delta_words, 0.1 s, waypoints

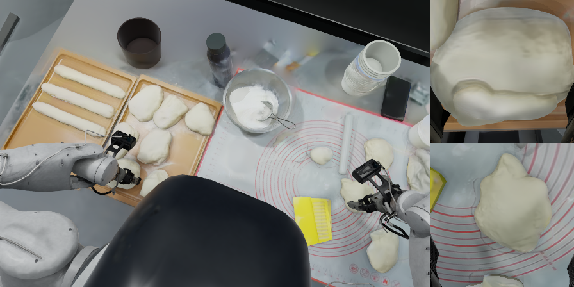R 452 940 84, -18 94 29, 84 0 53, 120. L -306 1014 150, 2 100 6, 92 1 -38, 108. Camera 1024, 0 97 24, 100 0 0

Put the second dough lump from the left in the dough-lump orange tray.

R right 2 down 4 tipnear 2 tipright 1 L right 1 away 1 tipaway 0 open 12
